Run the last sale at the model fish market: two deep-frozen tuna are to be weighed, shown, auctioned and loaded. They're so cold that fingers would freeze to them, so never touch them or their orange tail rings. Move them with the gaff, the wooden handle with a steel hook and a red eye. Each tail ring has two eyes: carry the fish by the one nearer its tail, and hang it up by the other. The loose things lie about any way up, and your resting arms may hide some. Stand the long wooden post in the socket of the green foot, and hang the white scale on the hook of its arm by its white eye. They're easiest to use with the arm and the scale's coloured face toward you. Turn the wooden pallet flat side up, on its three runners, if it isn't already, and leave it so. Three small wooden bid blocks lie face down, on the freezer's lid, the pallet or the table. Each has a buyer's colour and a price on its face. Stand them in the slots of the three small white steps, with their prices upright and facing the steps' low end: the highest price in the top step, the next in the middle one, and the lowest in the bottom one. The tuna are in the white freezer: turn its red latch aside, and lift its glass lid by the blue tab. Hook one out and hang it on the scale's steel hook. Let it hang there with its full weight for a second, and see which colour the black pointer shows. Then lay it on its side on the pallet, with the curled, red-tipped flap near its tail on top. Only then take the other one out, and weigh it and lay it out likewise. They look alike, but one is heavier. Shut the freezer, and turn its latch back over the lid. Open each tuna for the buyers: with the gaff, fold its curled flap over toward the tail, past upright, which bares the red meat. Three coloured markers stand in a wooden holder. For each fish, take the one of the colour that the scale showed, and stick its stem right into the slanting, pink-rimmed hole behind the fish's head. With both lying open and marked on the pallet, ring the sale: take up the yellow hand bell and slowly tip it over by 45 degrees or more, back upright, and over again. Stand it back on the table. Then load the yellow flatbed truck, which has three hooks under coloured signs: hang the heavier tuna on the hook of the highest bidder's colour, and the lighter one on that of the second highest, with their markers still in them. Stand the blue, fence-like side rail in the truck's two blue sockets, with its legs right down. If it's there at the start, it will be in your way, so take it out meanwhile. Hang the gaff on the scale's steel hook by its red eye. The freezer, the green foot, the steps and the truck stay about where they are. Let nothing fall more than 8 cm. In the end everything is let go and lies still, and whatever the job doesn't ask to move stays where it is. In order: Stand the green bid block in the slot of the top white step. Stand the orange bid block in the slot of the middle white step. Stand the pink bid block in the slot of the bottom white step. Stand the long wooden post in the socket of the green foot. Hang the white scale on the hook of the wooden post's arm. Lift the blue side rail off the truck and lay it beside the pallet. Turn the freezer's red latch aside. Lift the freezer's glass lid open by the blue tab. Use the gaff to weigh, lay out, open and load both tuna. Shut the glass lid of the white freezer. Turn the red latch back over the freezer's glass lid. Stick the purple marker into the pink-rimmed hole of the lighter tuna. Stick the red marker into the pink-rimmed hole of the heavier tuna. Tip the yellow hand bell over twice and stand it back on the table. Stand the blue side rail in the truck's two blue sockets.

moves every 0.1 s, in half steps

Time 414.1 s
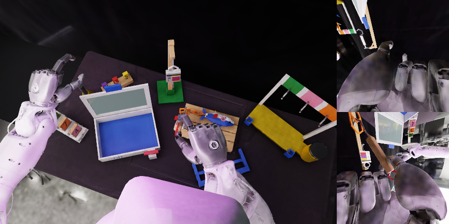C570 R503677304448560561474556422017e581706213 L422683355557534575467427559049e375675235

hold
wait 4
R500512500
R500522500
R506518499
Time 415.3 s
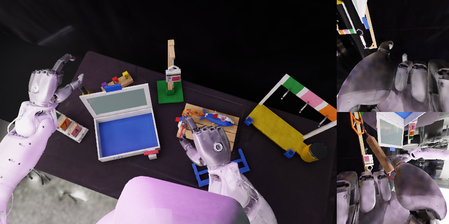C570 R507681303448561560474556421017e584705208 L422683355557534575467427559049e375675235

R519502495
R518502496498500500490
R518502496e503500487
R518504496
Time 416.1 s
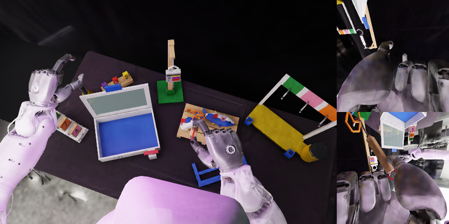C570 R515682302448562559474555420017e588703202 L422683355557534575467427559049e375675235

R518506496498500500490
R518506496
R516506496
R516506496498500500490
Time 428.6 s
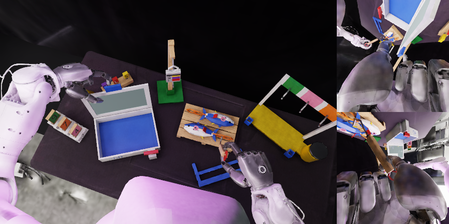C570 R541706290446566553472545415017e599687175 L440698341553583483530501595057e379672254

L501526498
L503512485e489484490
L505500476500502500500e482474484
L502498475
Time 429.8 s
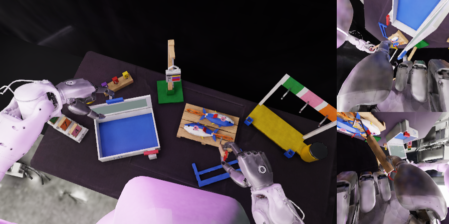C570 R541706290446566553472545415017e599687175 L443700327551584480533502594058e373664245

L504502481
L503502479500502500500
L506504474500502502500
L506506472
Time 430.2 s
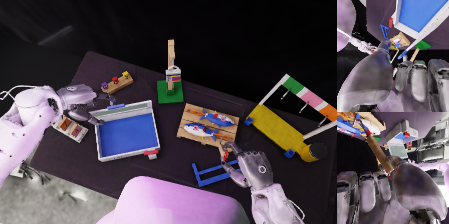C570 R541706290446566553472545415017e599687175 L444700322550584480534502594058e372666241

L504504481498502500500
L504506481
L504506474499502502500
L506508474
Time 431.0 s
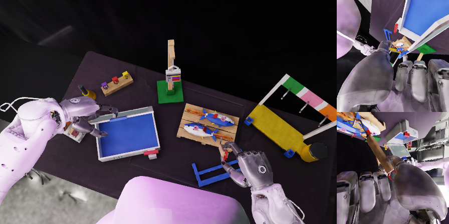C570 R541706290446566553472545415017e599687175 L446703313548585477536504593058e372670234

L504508481
L504508483
L505510478499502502500
L505514476
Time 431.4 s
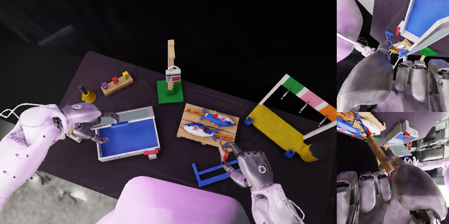C570 R541706290446566553472545415017e599687175 L447705309547585477537505593058e373672231

L502510483
L502510483
L505514478499502502500
L505516478
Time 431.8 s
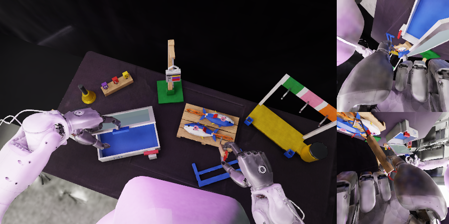C570 R541706290446566553472545415017e599687175 L447707305546585476538506593058e373673227

L503510485
L505512485
L506516480499500502500
L503518479
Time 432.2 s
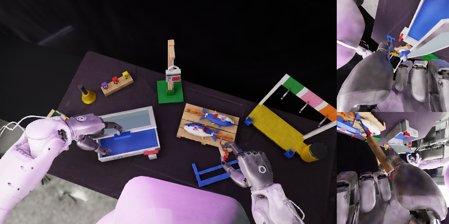C570 R541706290446566553472545415017e599687175 L448711300545586475538507592058e374675224

L503512485
L503514487500502502500
L504518483
L504520481499500502500
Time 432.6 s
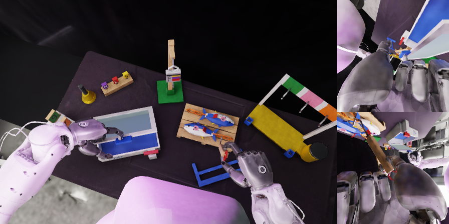C570 R541706290446566553472545415017e599687175 L449714297544586475538508592058e374675221

L503514487
L503514489
L505520485498500500500
L504522483
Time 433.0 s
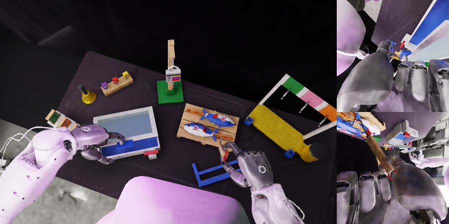C570 R541706290446566553472545415017e599687175 L450718293543586474538509592058e374675219

L502516489500500502500
L502516489
L503522487499500502500
L505524486e498494499
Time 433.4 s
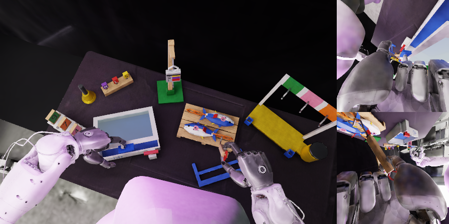C570 R541706290446566553472545415017e599687175 L450722291542587473538510592058e374676218

L502516491
L502518491499500502500
L503524489
L502524489
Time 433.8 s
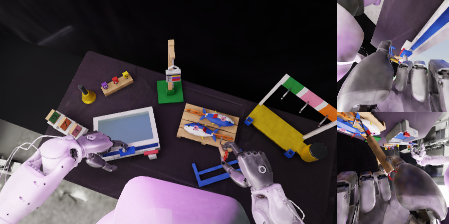C570 R541706290446566553472545415017e599687175 L451727289541587473538511592058e374675217

L502516491500500502500
L502516493
L501520494499500502500
L501520494
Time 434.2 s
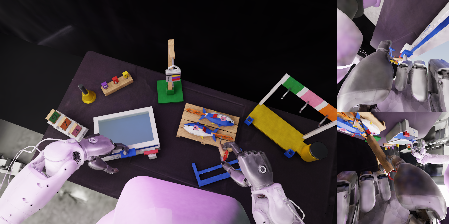C570 R541706290446566553472545415017e599687175 L451731287539588472538512592058e374675217

L501518496
L501512498
L501512498
L501514498499500502500
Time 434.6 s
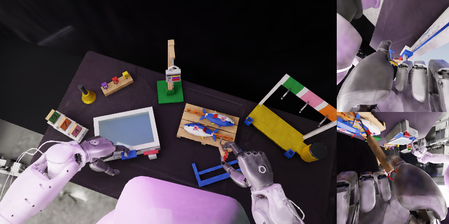C570 R541706290446566553472545415017e599687175 L452734286539588472538512592058e374676217

L501512498
L500510498
L500510498
L501508498
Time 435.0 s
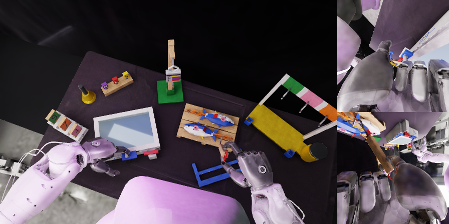C570 R541706290446566553472545415017e599687175 L452737286538588471537514592058e375676218

L502506500
L500506500
L500506500
L500508498
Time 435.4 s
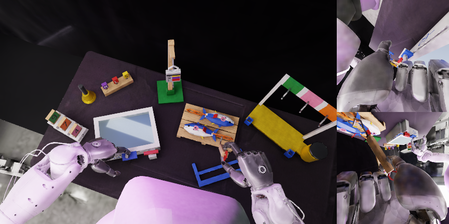C570 R541706290446566553472545415017e599687175 L452738286538588471537514592058e375676218

L500508498500500502500
L502506500
L502506500
L500508500
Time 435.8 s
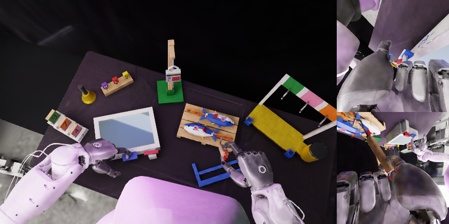C570 R541706290446566553472545415017e599687175 L452740285538588471537514592058e375677218

L500508500
L500506498
L500508498
L500508498
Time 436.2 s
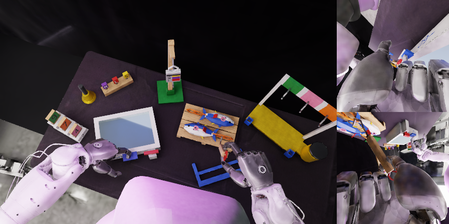C570 R541706290446566553472545415017e599687175 L452740285538588472538513592058e375677218

L498506499
L500500500500500500500
L500500500
hold
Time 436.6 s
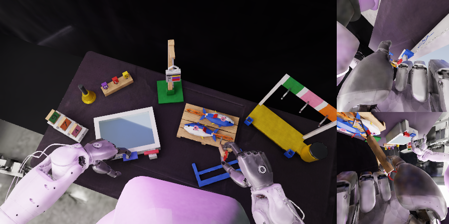C570 R541706290446566553472545415017e599687175 L452740285538588472538513592058e375677218

hold
hold
L502482501e503502495
L503444503e506508480
L500420500e509510471
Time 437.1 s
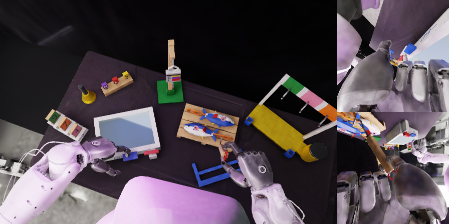C570 R541706290446566553472545415017e599687175 L453734286538588472537513592058e376678216

L497438495e508508475
L499476496e503504489
L500496498
hold
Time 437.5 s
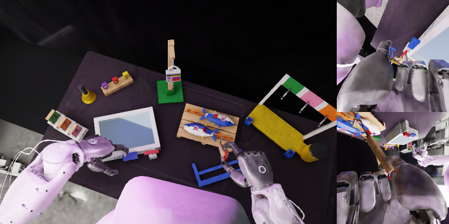C570 R541706290446566553472545415017e600687175 L452726285538588472537513592058e377679213

hold
hold
L506500501e501502504
L520502507501500498500e501506514
L537502516505500495500e502510524
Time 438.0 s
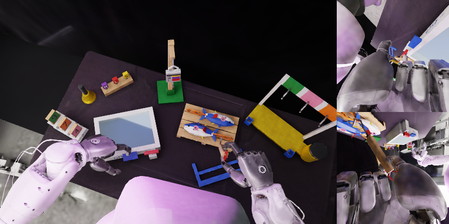C570 R541706290446566553472545415017e600687175 L454726286539588473538512592058e377679214

L551504523508498492500e502512534
L559504525508496492500e502512543
L564504526506496492500e504512550
L564506526506496492500e505510554
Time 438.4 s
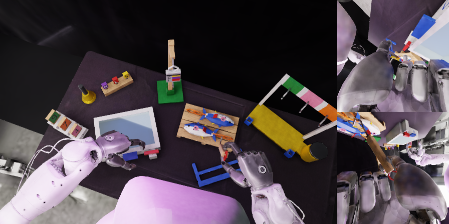C570 R541706290446566553472545415017e600687175 L469728292546586479536504593058e378682225

L559506523507494494500e505504554
L552508520505492497500e505500554
L543512518504490499500e504496552
L533514517504490501500e503492547
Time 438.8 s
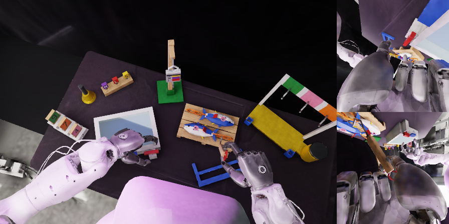C570 R541706290446566553472545415017e600687175 L480730296549586485529500596058e379682236

L524514515503492503500e504490540
L515512511503492503500e502490533
L506508509502492501500e501490520
L501506506e501494512
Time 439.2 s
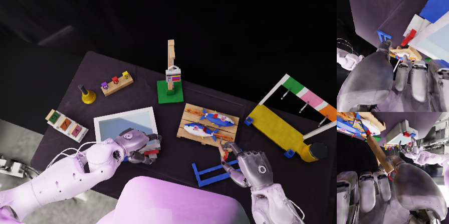C570 R541706290446566553472545415017e600687175 L483732297548587489524499597058e379681242

Le501498506
hold
hold
hold
hold
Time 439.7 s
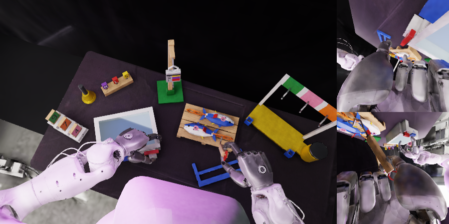C570 R541706290446566553472545415017e600687175 L483733298548587489524499597058e379680243

L500508500500500500463
L498518499500500500463
L500520498500500500490
L500518500
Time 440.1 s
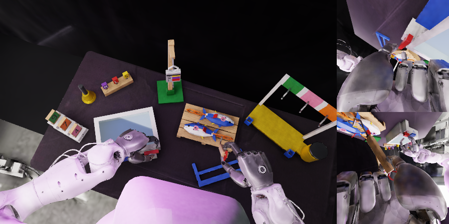C570 R541706290446566553472545415017e600687175 L482736298548587489523499597021e380682242

L500518500
L502518500
L502516500
L502514500
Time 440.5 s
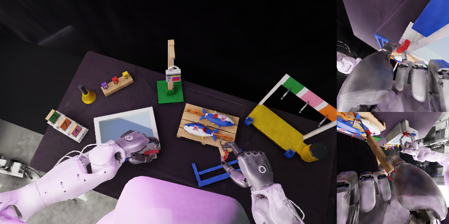C570 R541706290446566553472545415017e600687175 L482740298548587489523499597021e381683242

L502508493500508500500
L503502489500514500500
L502500493500516500500
L501500496500516500500
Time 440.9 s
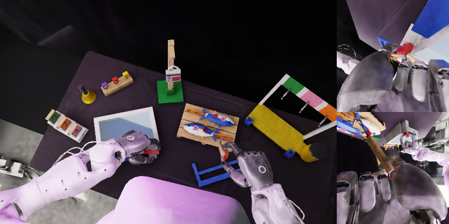C570 R541706290446566553472545415017e600687175 L483741296547587485532499595021e381683243

L501500496500516500500
L501500494500518500500
L501500494500516500500
L501500496500516500500
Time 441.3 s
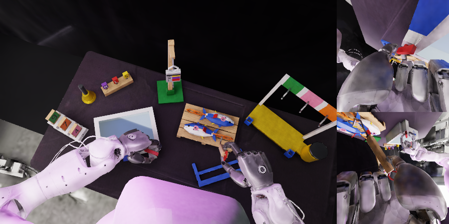C570 R541706290446566553472545415017e600687175 L483741295545587479544499590021e381683245

L501500494500516500500
L501500494500516502500
L499502496500516502500
L497500497500516500500
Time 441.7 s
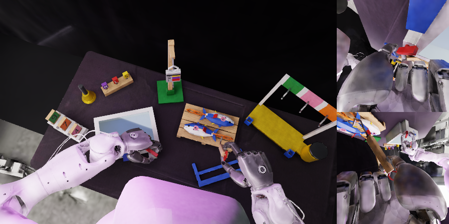C570 R541706290446566553472545415017e600687175 L483741294541587474555499584021e382683247

L497500495500516500500
L495500497500516500500
L495500497500518500500
L496500499500516500500
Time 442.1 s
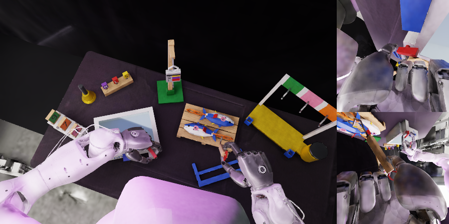C570 R541706290446566553472545415017e600687175 L482741294538587469564499577021e383682249

L496502499500516500500
L496502499500516500500
L498500499500516500500
L498500499500516502500
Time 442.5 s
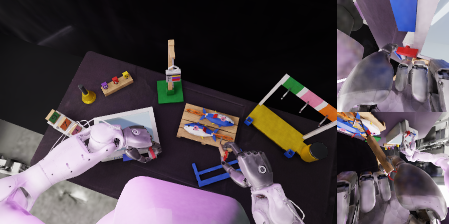C570 R541706290446566553472545415017e600687175 L480741294534587465574499568021e385683252

L496500499500516500500
L496500499500516500500
L498500500500510500500e502490516
Le498490511
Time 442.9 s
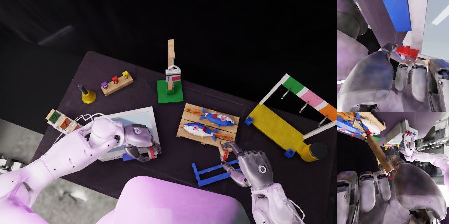C570 R541706290446566553472545415017e600687175 L480741294531587461579499561021e386682255

L498488500
L500476500
L500478500
L500478500500500502512
